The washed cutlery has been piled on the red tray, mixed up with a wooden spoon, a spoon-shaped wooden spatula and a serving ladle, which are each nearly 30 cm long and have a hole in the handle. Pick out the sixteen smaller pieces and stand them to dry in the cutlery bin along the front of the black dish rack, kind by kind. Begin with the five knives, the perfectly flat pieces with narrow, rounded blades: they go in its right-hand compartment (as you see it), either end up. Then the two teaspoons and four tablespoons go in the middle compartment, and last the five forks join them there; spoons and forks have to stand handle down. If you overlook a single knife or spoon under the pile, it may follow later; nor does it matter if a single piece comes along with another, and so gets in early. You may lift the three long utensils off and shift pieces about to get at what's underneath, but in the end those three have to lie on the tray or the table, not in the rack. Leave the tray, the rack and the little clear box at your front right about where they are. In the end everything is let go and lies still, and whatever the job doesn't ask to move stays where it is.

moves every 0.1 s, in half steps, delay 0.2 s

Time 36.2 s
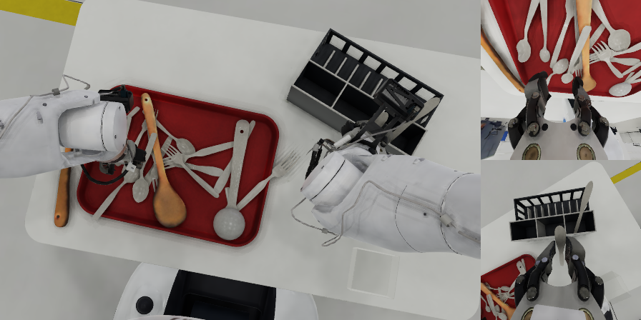C580 R560702300542570558578505437018e566588244 L441736287500600493600500494044e382627265

R542464515518496484490 L551502481501502498500
R542464515516496483490 L550500486504502499500
R547456520519494480490 L554502485504502499500
R540462518518496484490 L553500483
R540472516518496484490 L553502483504502499500e542496523
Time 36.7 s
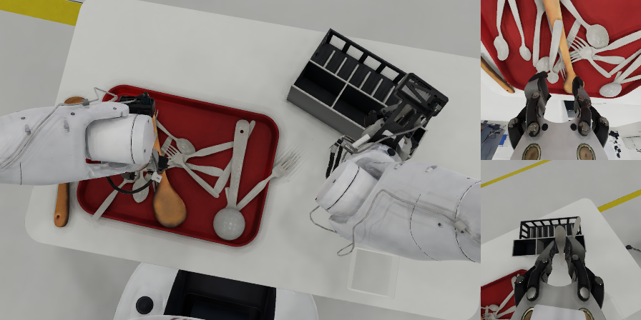C580 R571691306548551571581504442018e568587243 L453736284500600498600500493044e389630268

R545474518521494479490 L563502482506502500500e560480537
R536506508514496483490 L570500482506506500500
R518538499508498491490 L569500486506504500500
R502562491 L567502487506502500500
R496572487 L569500486508504500500
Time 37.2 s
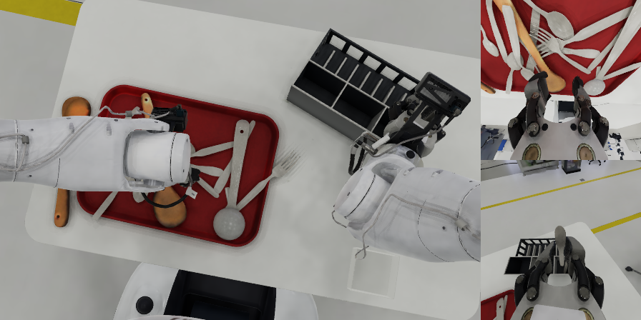C580 R579690309551533579584502445018e567594245 L470737279501600501600499493044e404630274

R492572486 L561500487506504500500
R494570487 L554500486506504500500e563492511
R495558489 L541502492506502500500
R495548489 L536500494506502500500
R496532493 L529502494506500500500
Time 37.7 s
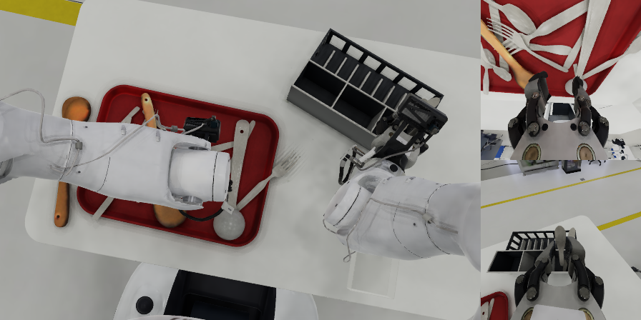C580 R578705307551533579584502445018e566606248 L483737276501600507600499490044e417629277

R497522497 L531502491506502498500e538490504
R499510498499498498528 L523502493506502500500e537486504
R500504500499498498528e481498506 L519498501508504500500
R500502500500500500522e479494506 L518500499506502500500
R498500501499498498506 L517500495504502501500e532486501
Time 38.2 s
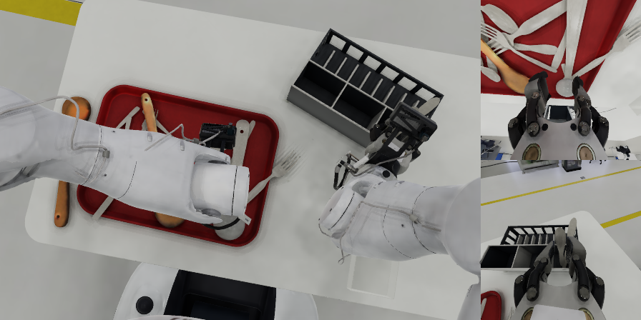C580 R577709306551534579584502445041e564611249 L490737275502599513599500489044e426627277

R496492493 L519500493504502499500e537480504
R491488484 L515498502508504500500
R484476473 L509500502
R481470470e478466504 L505502496e528478502
R482470474e473464506 L503502497e532470503
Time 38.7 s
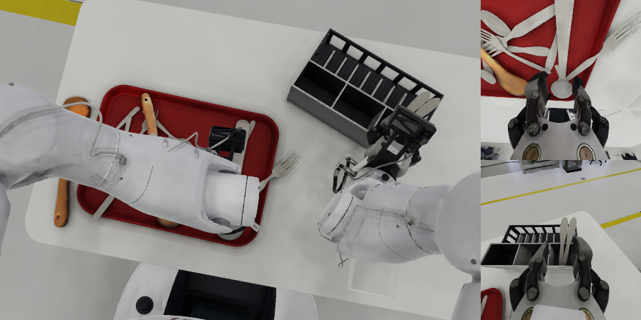C580 R575706302551533579584501446044e561608250 L493737273502599516599500488044e431625277

R484474482 L504498507
R492482486 L502498506504500501500
R493486490 Le525474501
R493486490e466480506 Le533466499
R493486490e458478506 L499496504
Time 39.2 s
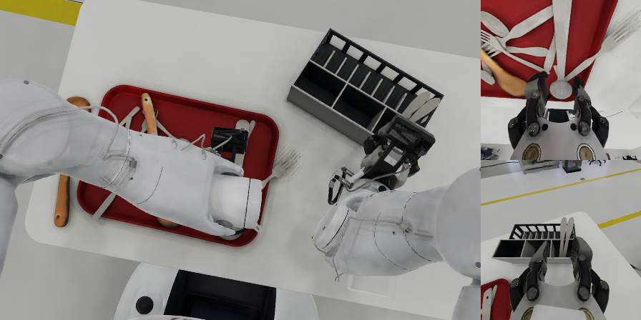C580 R573701298551533579584501446044e558603250 L494738273502599517599500489044e435622278

R493488491 L499500502
R495488491
R495488491 Le532468497
R496492495e459484503 Le536464496
R497496497e459488503 L498496509
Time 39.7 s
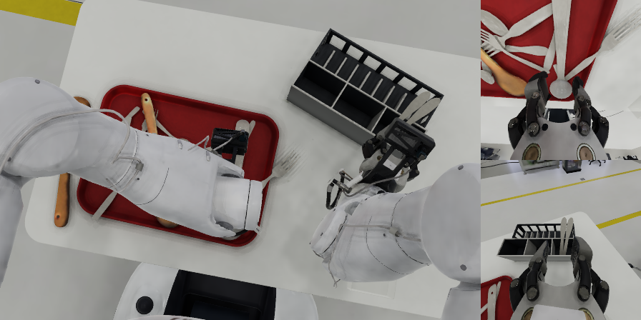C580 R571698296551533579584501446044e553599251 L494738272502599516599500489044e438619278

hold
hold
hold
hold
hold
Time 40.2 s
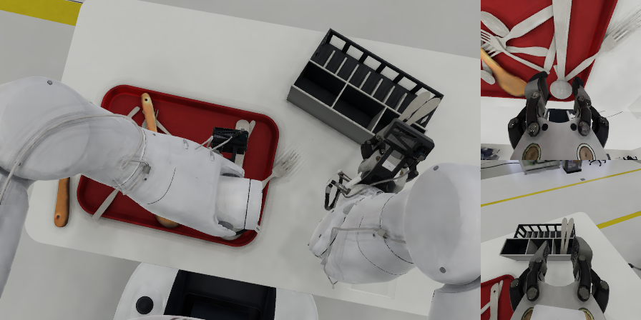C580 R571698296551533580584501446044e549598251 L494737274502598518599500488044e442615277

hold
hold
hold
R511500495 L499506498494500500488
R522498490 L499510498490498501488
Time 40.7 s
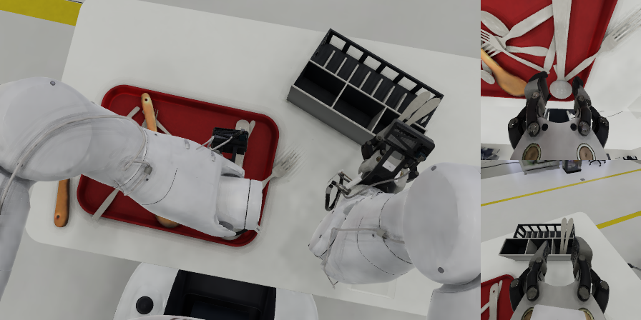C580 R571698296551533580584501446044e550597251 L494737273502599516599500488042e442615277

R543494482 L500520506484496502492
R557492475e501488498 L501530504478494502500
R567492472e499490498 L500538506484494501500e519516493
R557490475 L498538507492498500500e520518490
R541494482 L497528503496500501500
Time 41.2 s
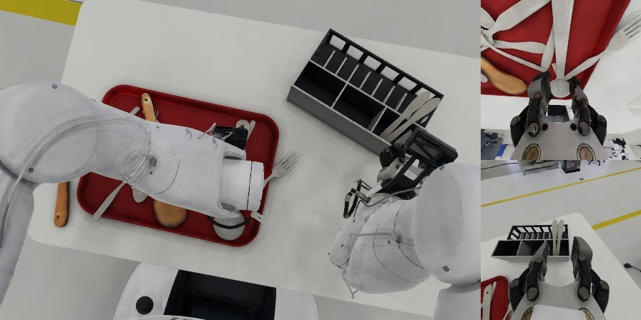C580 R581696291550534580584502446044e551596251 L494743273501600502600499491033e443617276

R533496484 L499520504
R530496487e490498501 L501516502
R530494487e484500502 L498514501
R523496491 L498512501
R518498491 L501510502
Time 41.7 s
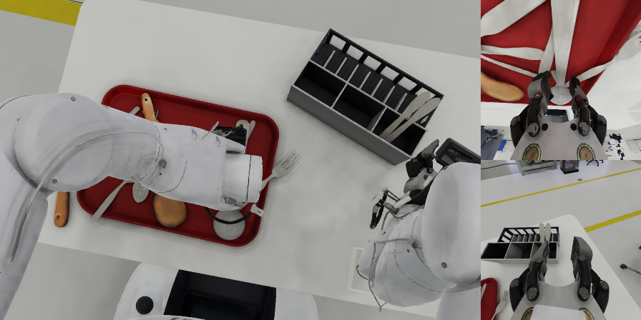C580 R590695288551533579584501446044e552596250 L493748273501600500600499491033e446620275

R511500495 L501506502
R511500495 L500506500
R511500495e486504502 L500506500
R514500492e484504502 L501508502
R512500492 L501506502
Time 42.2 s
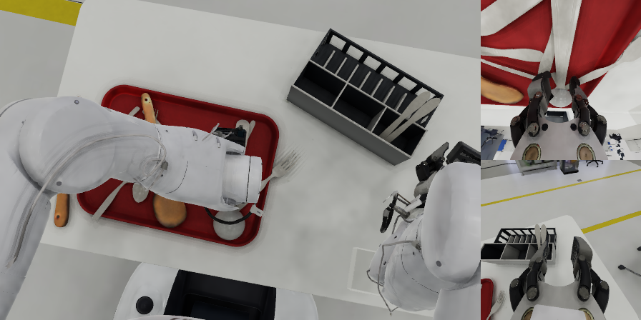C580 R594694286551533579584502446044e551596251 L493749273500600500600499491033e446622275

R509502493 L501504502
R503502497
hold
hold
hold
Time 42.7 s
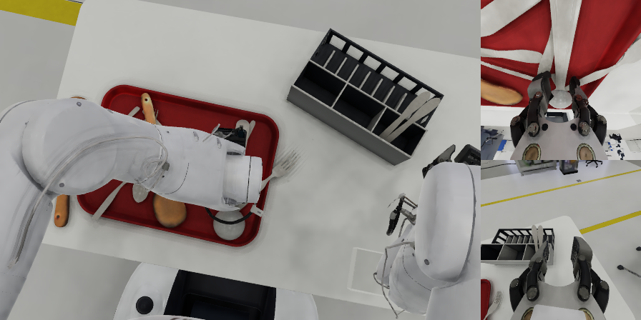C580 R595694285551533580584501446044e550596251 L494750273501600500600499491033e446622275

L498502501
L498504501
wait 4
L500502500
L500504500
hold
hold
hold
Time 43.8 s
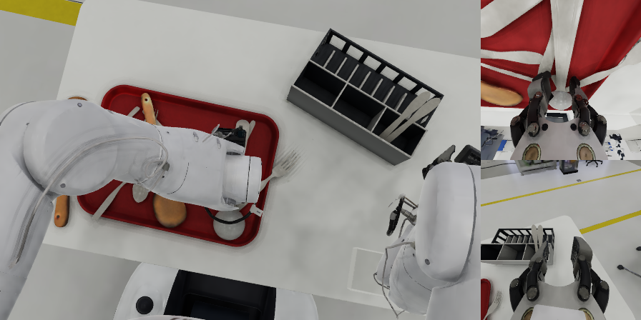C580 R595694285551533579584501446044e550596251 L493750273500600500600500491033e446623274

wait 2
L500504500
L500504500
L500504500
L500504500
L500504500
L500504500
L500504500
L500504500
L500504500
L500504500
L500504500
L500504500
L500504500
L500504500
L500504500500500500467
L500504500500500500467
L501500498500500500474
L500498500500500500474
L500498500500500500474
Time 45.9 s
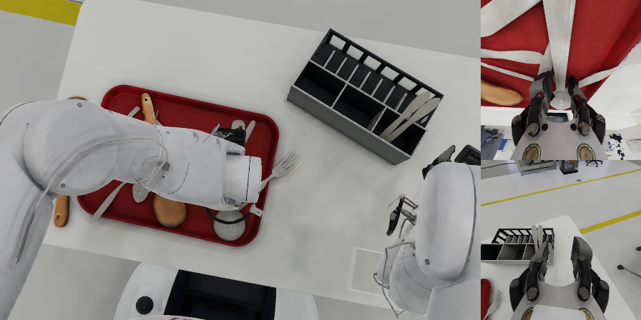C580 R595694285551533579584501446044e550596251 L493750273500600500600500491027e446622275

L500490500
L500480500
L499454502
L499434502
L501438504
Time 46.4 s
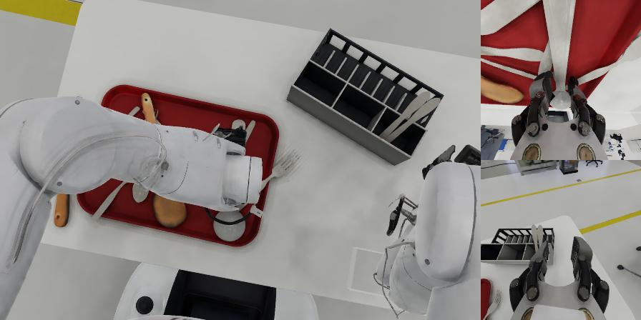C580 R595694285551533579584501446044e550596251 L493747272500600500600500491027e446620275

L503450503
L501474502
L501490502
hold
hold
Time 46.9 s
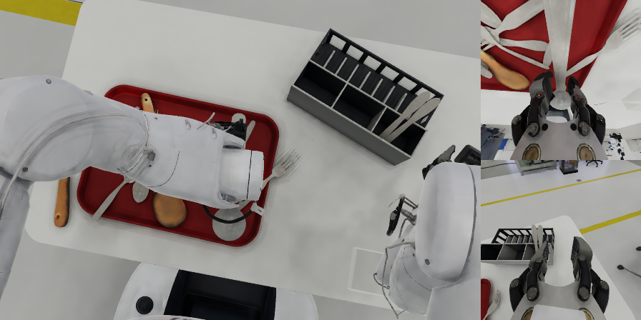C580 R595694285551533579584501446044e550596251 L493737273500600500600500491027e444612277

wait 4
L510500499500504500490
L522500496502506499490
L541502490504514499490
L554506485504518499490
L563506482504522499490
L565506481504522499490
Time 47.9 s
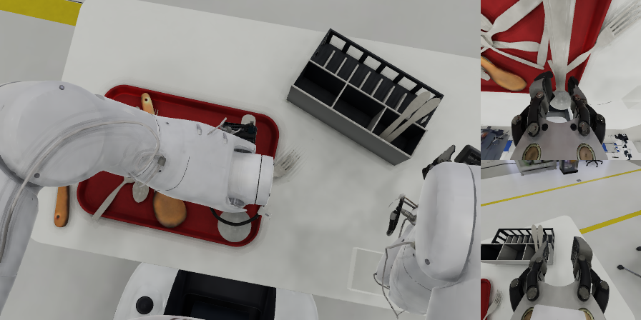C580 R595694285551533579584501446044e550596251 L500737271500600502599500483027e449613275

L565506481504522499490
L562508482504522499490
L562510484504522499490
L562512484504520499490
L560520485504520499490e530542468
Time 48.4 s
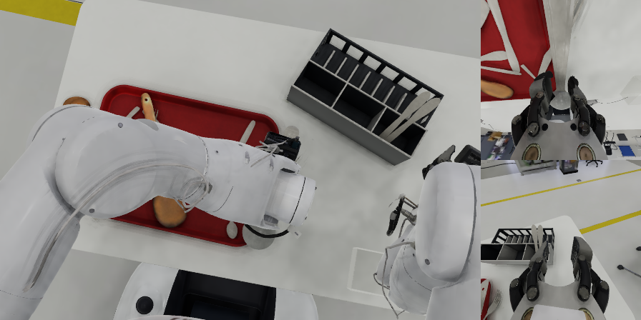C580 R595694285551533579584501446044e550596251 L516739267502600504593500464027e461617268

L558526485504520499490e526552468
L544536481499512498490
L533540484501508498490
L512538497
L503534497e494544487
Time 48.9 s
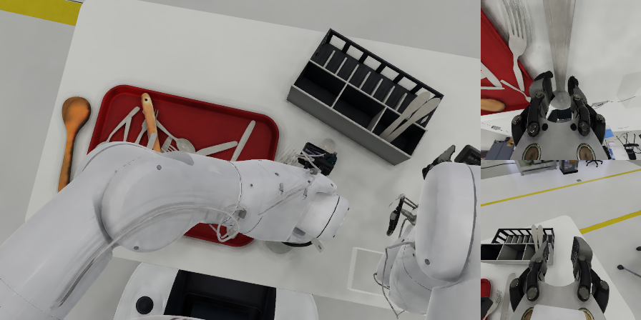C580 R595694285551533579584501446044e550596251 L528745264504600507588500452027e468626261

L499524498e490536493
L500516494
L501506498498500501514
L502502499500500500512
L502502499500502500510
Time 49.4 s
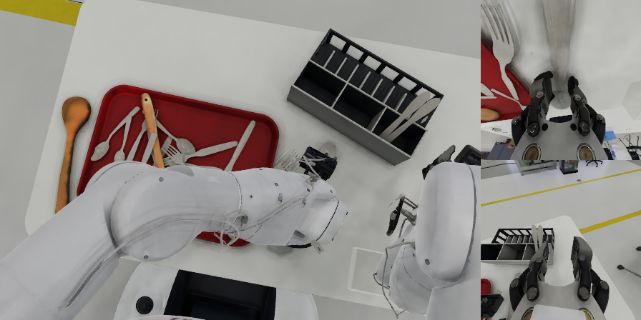C580 R595694285551533579584501446044e550596251 L528750264504600507587500451028e468632258

hold
hold
hold
hold
L500490500
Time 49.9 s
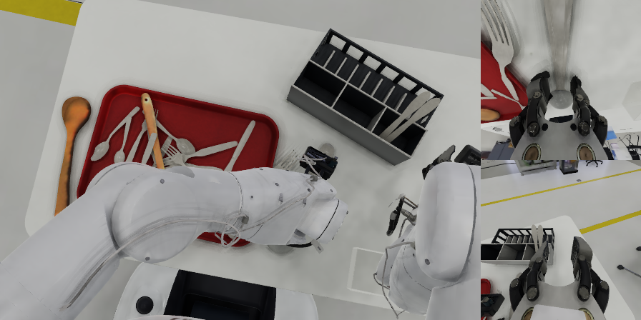C580 R595694285551533579584501446044e550596251 L528750264504600507587500451037e468632258

L499478498
L501450502500498500508e478474531
L501430502500498500508e472462539
L504434501499498498505
L504446499
L500470500
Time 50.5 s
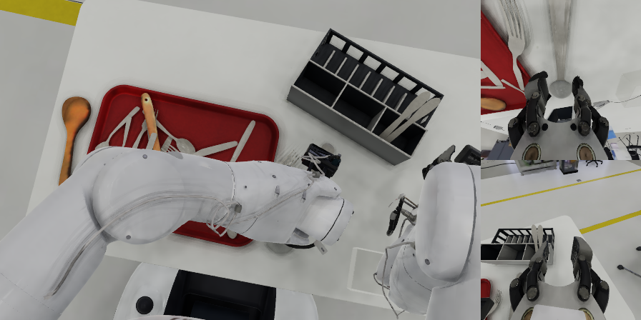C580 R595694285551533579584501446044e550596251 L528739264503600507587501451045e465627263

L501488502
hold
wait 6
R488506503497500503500 L488496501
R478510504495500504500 L476494505
R457516510493500506500 L457488510
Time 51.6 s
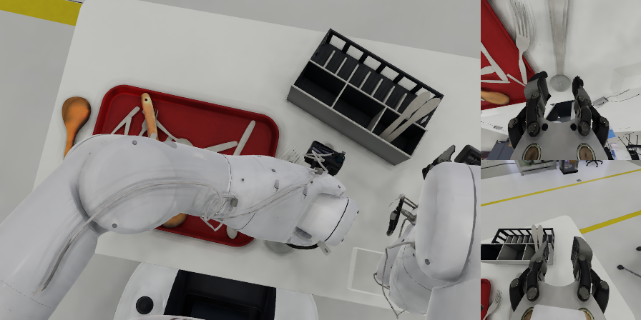C580 R595695285551535579584501446044e549596251 L527735263504600507587500451045e462623266

R442524515490498507500 L443484512
R433526519488498508500 L435482514
R433524521488498508500 L435480514
R431524520488498510500 L435480512
R431524520490498509500e510492497 L433480513e459452522
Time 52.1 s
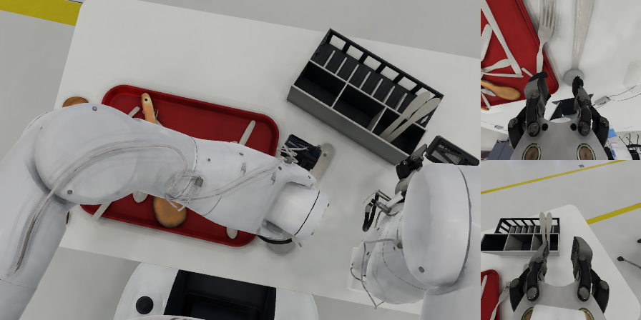C580 R582701287548546575584500446044e546594251 L514731267503600507587500451045e452617273

R431524522490498509500e518496497 L433482513e463446517
R435526519488498510500 L431480520
R435524519488498510500 L430480518
R433524519488498508500 L432482515
R431524520490498507500e511510501 L434482515e459454508
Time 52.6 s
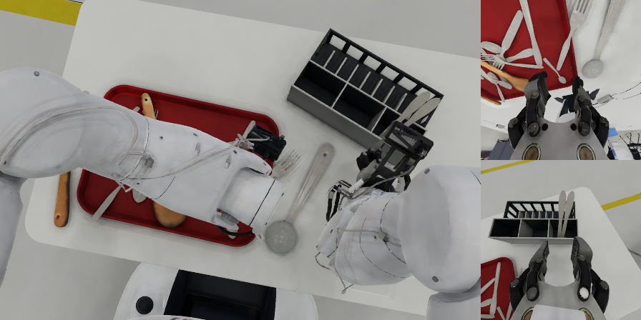C580 R566709291543558569585499447044e546593250 L497726270503600507587500452045e440607278

R431526520490498509500e518514503 L434482515e462452505
R434530517489500512500 L430480518
R432528517486498510500 L430480518
R432526517488498508500 L432482517
R432526517488498508500e506524505 L432482515
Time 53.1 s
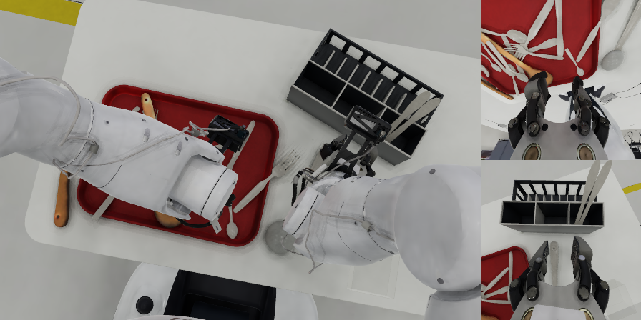C580 R550716295538568562586499449044e546596251 L480722274504600507587500451045e428598279

R430528516488498510500e512530505 L432482515
R432528515489500512500 L432480515
R432528515488500510500 L432480515
R432528517488500508500 L432482515
R432528517488498508500e497540505 L431482514
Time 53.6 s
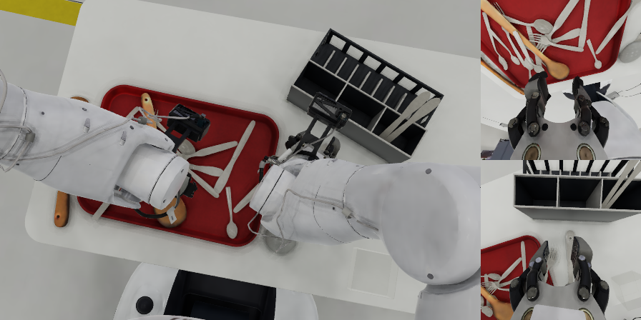C580 R532723299532578553586499450044e545603252 L462717278504600507587500451045e414589277

R432528517488498508500e503544503 L432482515
R433530513486500510500 L432480515
R432528515486500510500 L432480515e441476475
R440522515488498510500 L432480515e440478472
R448520513490498509500e496536499 L433482513
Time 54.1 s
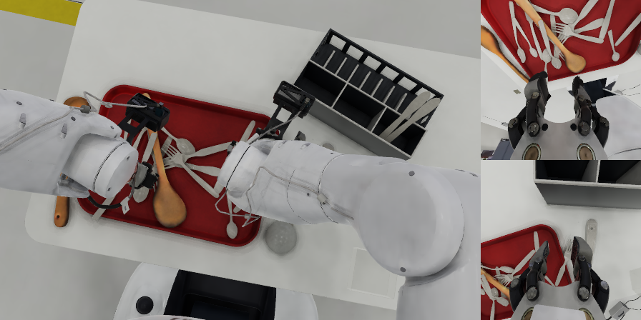C580 R517730302526586544587499451044e542610253 L447712281503600507587501451045e403582273

R461516509488500508500e502532499 L432482515
R466514506486502510500 L432482515
R483506507493500506500 L457488510
R485504506495498504500 L465490508
R482506503493498504500 L463490509
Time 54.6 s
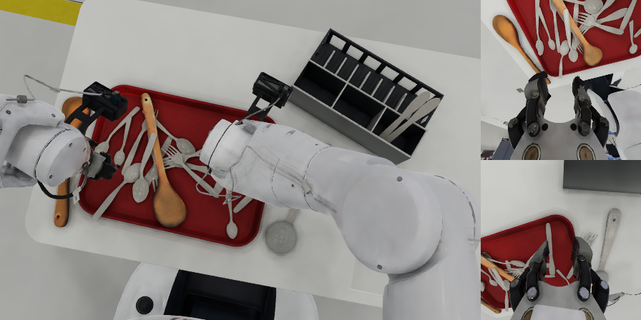C580 R509734304520591536588500452044e539616253 L432708284503600507588500452045e392576266

R483506507493500504500 L459490510
R490504503 L475492507
R490504503495500504500 L479494508
R488504501491498505500 L479494506
R491502505493498504500 L479496506
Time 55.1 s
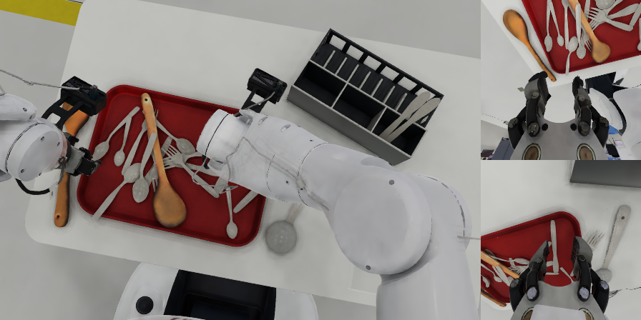C580 R505735304516594530588500452044e537618253 L425706285504600507587500451045e388574262

R491504507491500505500 L489498505
R488506503489500505500 L497500503
R491504507495500504500
R491504505493498504500
R488506501490498507500
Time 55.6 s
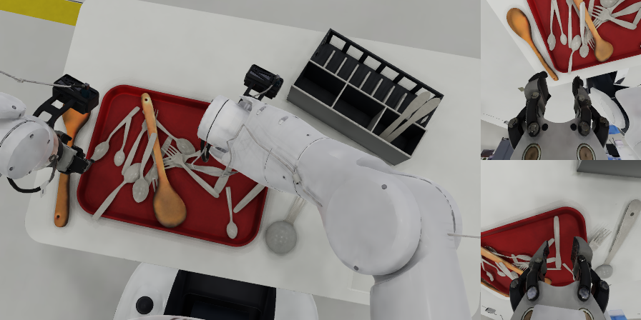C580 R503736305512597522588500453044e536619252 L423706286504600507587500451045e387573261

R491502505491500505500
R493502504495500504500
R495502504
hold
hold
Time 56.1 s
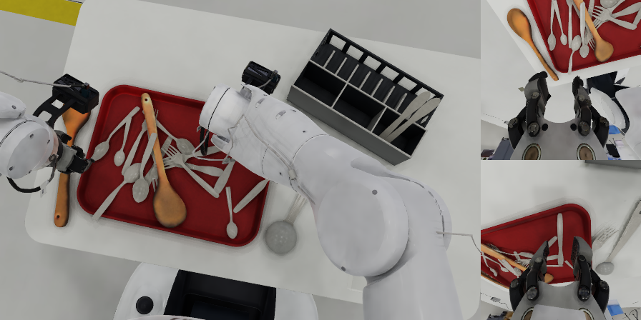C580 R501737305508598516589501454044e534621252 L422706286504600507587500451045e387573261

hold
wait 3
R500508500500500500484
R500518500500500500484
R500536500498500501489
R498548501
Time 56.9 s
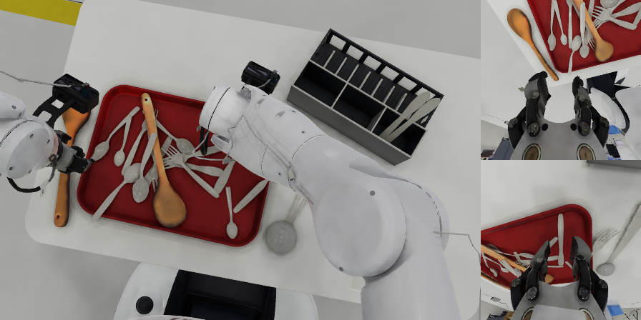C580 R500740305507598516589501454030e533624251 L422706286504600507587500451045e387573261

R499550498
R499546496
R499532498
R499522498
R500512500e505520494
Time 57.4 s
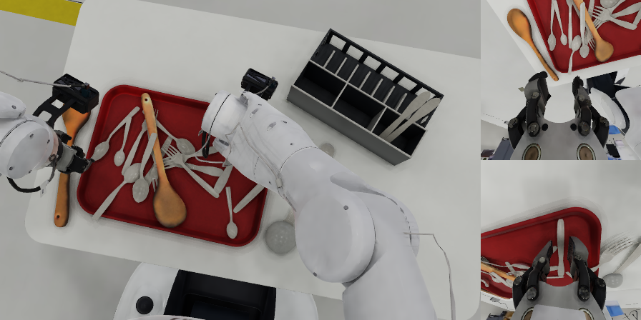C580 R500749305507599515589500454029e530632249 L422706286504600507587500451045e387573261

R500508500e509516495
R499504496501502502471
R499504496500500500471
R500500500500500500483
R500500500
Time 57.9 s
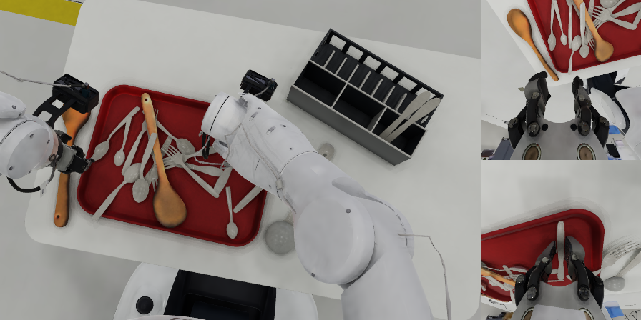C580 R500750306508598516589500454000e530635248 L422706286504600507587500451045e387573261

hold
hold
hold
R501500498500500500528
R501500498500500500528
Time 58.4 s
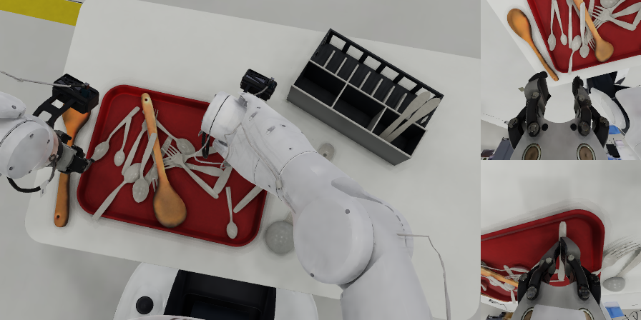C580 R500750306507598516589501454003e530635248 L422706286504600507587500451045e387573261

R501500496500500500521
R501498496500500500506
R499496498
R501496502
hold
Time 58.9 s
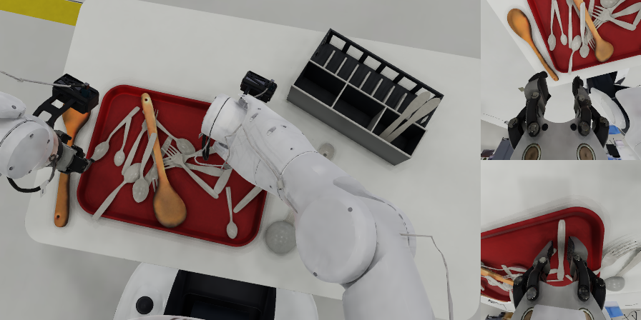C580 R500750305508599515589500455027e530635248 L422706286504600507587500451045e387573261

hold
hold
hold
hold
R500502500
R500504500500502500500
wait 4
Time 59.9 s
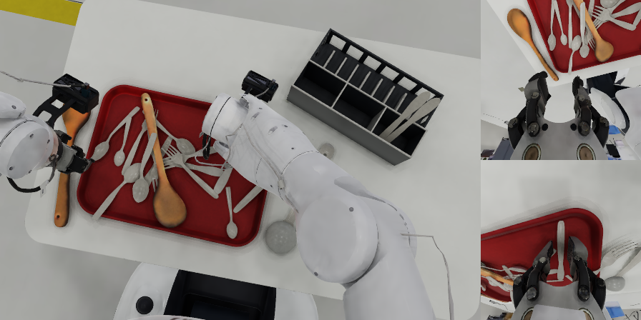C580 R501750305508598516589500454028e531635248 L422706286504600507587500451045e387573261

hold
R498502501
R500502500
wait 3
R502502499
R500504500
hold
hold
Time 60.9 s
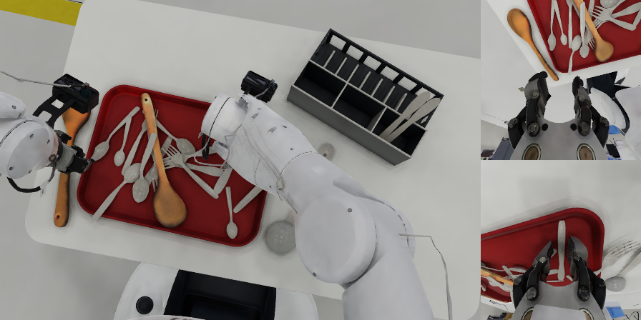C580 R500750305508598516589501454028e530635248 L422706286504600507587500451045e387573261

hold
hold
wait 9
R499502498500500500472
R499502498500500500472
R499502498500500500483
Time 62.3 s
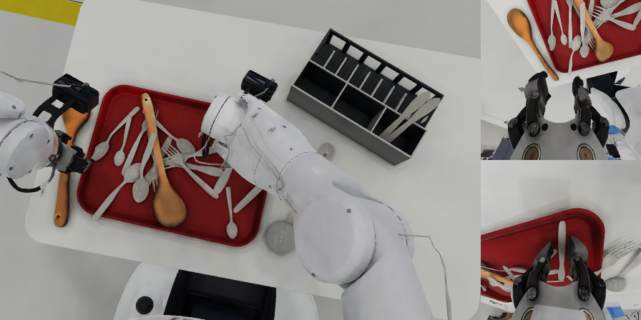C580 R500750305508598516589500454014e530635248 L422706286504600507587500451045e387573261

R499502498500500500489
R499502498500500500489
R499502498500500500489
R505494494503500497490
R510486493507500496490
R523470487514500492490
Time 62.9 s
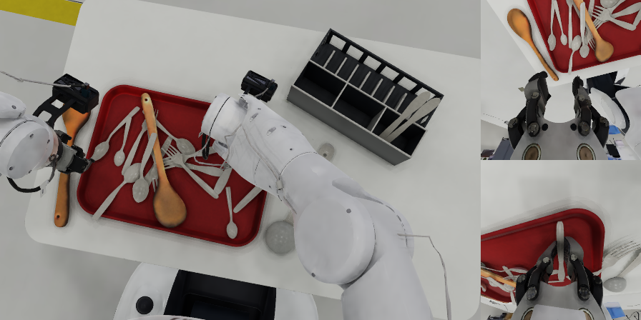C580 R501750305509598517589500454012e532634249 L422706286504600507587500451045e387573261

R532454489522500490490
R536444481522500490490
R538440479520500490490
R529444483513498494490
R518452489
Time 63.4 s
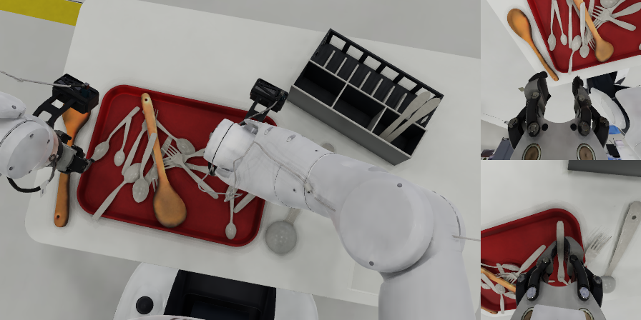C580 R509741301518592534588500453012e542625252 L422706286504600507587500451045e387573261

R508470500
R504486505
R499494502
R499496502
R499496504
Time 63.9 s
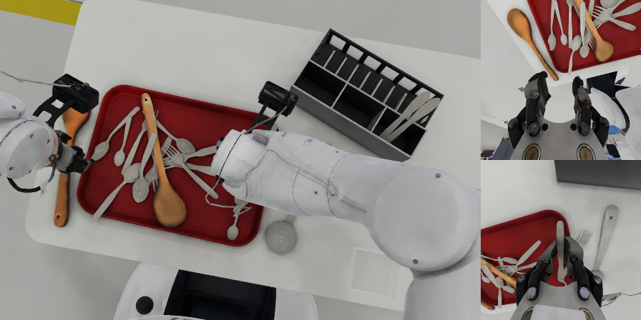C580 R512735299518592536589500454012e548618252 L422706286504600507587500451045e387573262

R499496504
R499496504
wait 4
R515490502507500496490 L506508500
R528478502513500494490 L513518501498498501500
R546468501519498493490 L520530498498494501500
R559462502523496491490 L525538499498494501500
R556464500520498490490e528468496 L524536497498496499500
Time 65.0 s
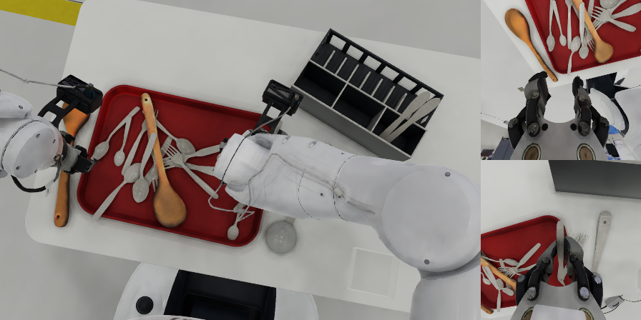C580 R516730301521587544589502455012e551616252 L425709286503600507588501453045e389576264

R556464499520498490490e526472495 L525536499498496499500
R559460502524496489490 L527540499498494501500
R560462499522496490490 L527540499498494501500
R558462500522498490490 L526538497496494501500
R561460501524498491490 L527538499498494501500
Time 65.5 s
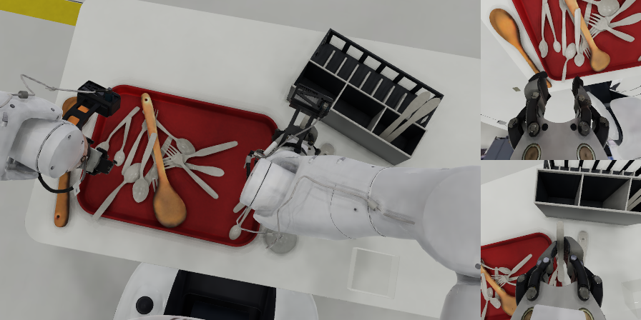C580 R531720302527574562590503457012e559610251 L431718286503600506590500457045e394585270

R558462500523496491490 L527536499498494501500
R560462499522498490490 L520532496498494501500
R561460501524498489490e539496485 L518528499498494501500
R558464500522498490490e539498485 L516524498498494501500
R560466497521498492490 L515520500498494501500
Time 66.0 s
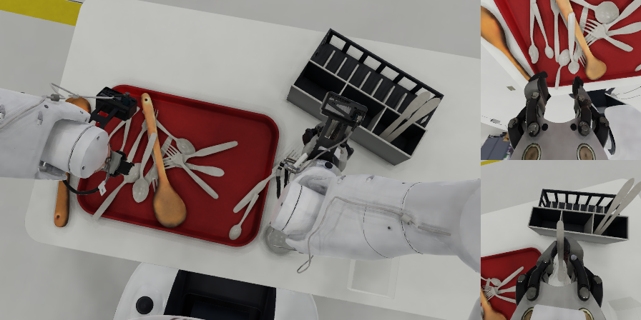C580 R545709304530556577592505461012e567606248 L436727286502600504592500462045e399593275

R560462499522496490490 L512518499498494501500
R560462499522498490490 L511516501498494501500
R558462500522498490490 L510514499498494501500e499522502
R560460499524498489490 L510514499498494501500e499522502
R560462499523498491490 L510514499498494501500
